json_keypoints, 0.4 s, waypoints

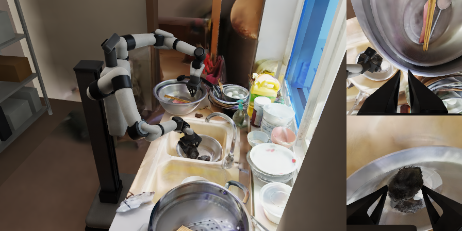R 415 -36 47, 12 5 -99, 78 62 12, 80. L 409 188 291, -4 2 -100, 35 94 0, 16. Camera 444 -1289 1143, -9 82 -56, 99 11 0
{"right": {"points": [401.4, -42.4, 165.5, 376.4, -67.1, 40.3, 454.2, -5.1, 52.7]}, "left": {"points": [413.4, 186.5, 411.3, 414.9, 205.5, 291.5, 402.3, 171.2, 291.4]}}

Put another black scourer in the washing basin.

{"right": {"points": [400.8, -43.0, 179.3, 373.1, -69.8, 53.6, 457.4, -3.9, 67.1]}, "left": {"points": [413.4, 186.7, 411.3, 415.2, 206.4, 291.4, 402.0, 170.6, 291.4]}}
